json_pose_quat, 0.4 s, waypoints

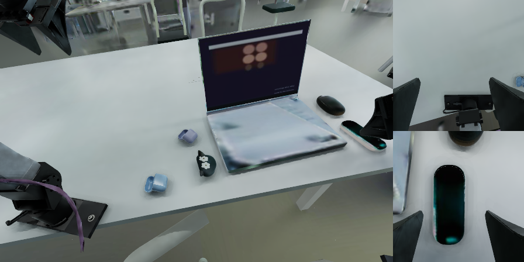R 344 -375 51, 64 35 -69, 50 -87 3, 80. L 273 443 299, 44 1 -90, -1 -100 -1, 87. Camera -79 6 420, 67 20 -71, 20 -98 -9
{"right": {"position": [0.344, -0.375, 0.051], "rotation": [0.090, -0.885, -0.242, -0.386], "gripper": 0.080}, "left": {"position": [0.273, 0.443, 0.299], "rotation": [0.004, -0.974, 0.005, -0.227], "gripper": 0.087}}

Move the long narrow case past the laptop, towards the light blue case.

{"right": {"position": [0.350, -0.366, 0.021], "rotation": [0.095, -0.898, -0.226, -0.366]}}
